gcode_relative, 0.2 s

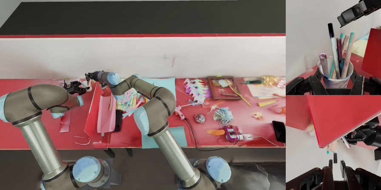R 636 453 172, 46 77 -43, -73 61 31, 21. L 623 500 58, 62 -67 -40, -73 -68 0, 67. Camera -86 38 1041, 53 1 -85, 0 -100 -1

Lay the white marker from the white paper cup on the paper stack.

T1 G91 G1 X5.5 Y8.8 Z-6.2 A0.0 B0.0 C0.0 S20.5
T2 G91 G1 X0.0 Y0.0 Z0.0 A0.0 B0.0 C0.0 S27.1
